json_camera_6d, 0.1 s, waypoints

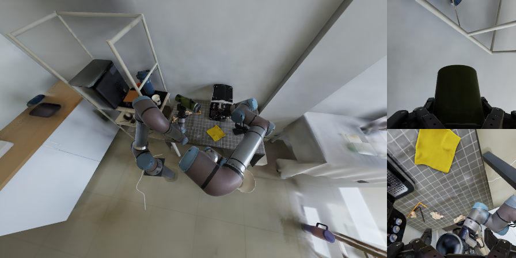R 177 -112 898, -59 12 80, -57 64 -52, 88. L -109 -277 1032, 4 -98 -21, -36 18 -91, 78. Camera 1037, -3 -49 -87
{"right": {"position": [0.177, -0.112, 0.898], "rotation": [0.569, 0.761, 0.311, -0.570, 0.638, -0.518], "gripper": 0.088}, "left": {"position": [-0.109, -0.277, 1.032], "rotation": [-0.931, -0.117, 0.347, -0.363, 0.183, -0.913], "gripper": 0.078}}

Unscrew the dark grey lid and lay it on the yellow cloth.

{"right": {"position": [0.126, -0.097, 0.937], "rotation": [0.614, 0.605, 0.508, -0.275, 0.767, -0.581], "gripper": 0.088}, "left": {"position": [-0.078, -0.239, 0.959], "rotation": [-0.916, -0.400, 0.008, -0.157, 0.341, -0.927], "gripper": 0.038}}
